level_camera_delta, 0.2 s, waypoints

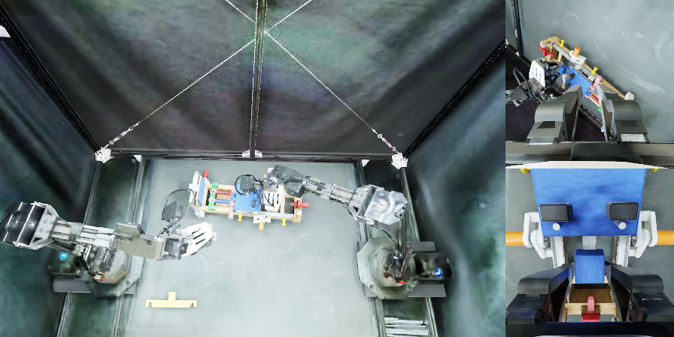R 106 1162 439, -1 100 0, 10 0 99, 33. L -93 993 250, 47 82 33, -78 56 -29, 17. Camera 1236, 3 90 44, 100 -3 0

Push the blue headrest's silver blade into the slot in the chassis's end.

R494500500500500500487 L500500500500500500501
